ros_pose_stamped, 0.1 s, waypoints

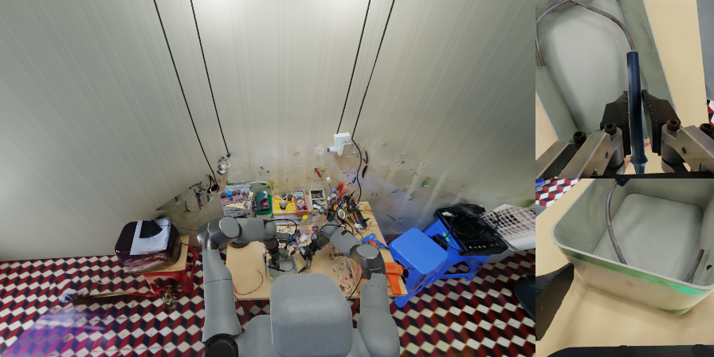R 469 -50 32, -37 73 -57, 89 45 0, 100. L 437 36 79, -24 -14 -96, -96 16 22, 11. Camera -112 66 1334, 70 0 -71, -3 -100 -3
right_pose: {position: {x: 0.4690, y: -0.0505, z: 0.0317}, orientation: {x: -0.466, y: -0.754, z: -0.242, w: 0.394}}
right_gripper: {position: 0.1004}
left_pose: {position: {x: 0.4374, y: 0.0356, z: 0.0787}, orientation: {x: 0.647, y: -0.749, z: -0.028, w: 0.137}}
left_gripper: {position: 0.0111}

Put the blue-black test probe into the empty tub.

right_pose: {position: {x: 0.4682, y: -0.0514, z: 0.0310}, orientation: {x: -0.473, y: -0.751, z: -0.243, w: 0.390}}
left_pose: {position: {x: 0.4433, y: 0.0213, z: 0.0699}, orientation: {x: 0.590, y: -0.797, z: -0.022, w: 0.126}}
left_gripper: {position: 0.0000}
